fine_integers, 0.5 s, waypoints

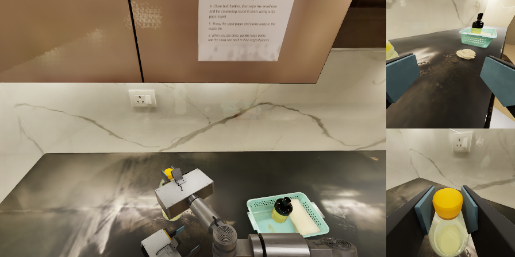R 471 82 293, 81 54 -24, 55 -83 -1, 31. L 355 19 68, 62 -74 -26, -77 -64 0, 82. Base. Camera 69 1 794, 79 0 -61, 0 -100 0
47086,8230,29343,-21371,-6296,-16580,3147,35459,1872,6807,19458,-9125,15012,8200,0,0,0

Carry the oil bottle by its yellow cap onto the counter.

46784,11218,27962,-21112,-7285,-16095,0,35467,1872,6830,19456,-9132,15016,8200,1,0,17
